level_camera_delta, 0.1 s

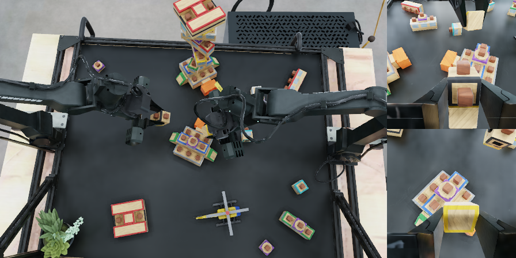R 43 830 238, -63 77 -6, -23 -11 97, 31. L -97 820 275, 81 58 -6, -7 0 -100, 31. Camera 959, 0 96 28, 100 0 0

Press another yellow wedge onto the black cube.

R434463522490521519469 L500500500500500500469
